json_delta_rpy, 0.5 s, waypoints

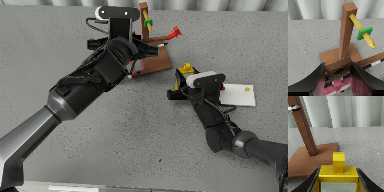R 407 -72 74, 91 36 -21, 33 -93 -18, 40. L 412 78 208, 78 -6 -63, -8 -100 0, 29. Camera -1 -5 715, 46 7 -88, 6 -100 -4

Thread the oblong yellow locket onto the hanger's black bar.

{"right": {"position": {"x": 46.9, "y": 30.8, "z": 40.9}, "rotation": {"roll": -5.1, "pitch": -17.8, "yaw": -1.2}, "grip": 0.00}, "left": {"position": {"x": -0.1, "y": 0.2, "z": -0.2}, "rotation": {"roll": 0.0, "pitch": 0.1, "yaw": 0.1}, "grip": 0.00}}
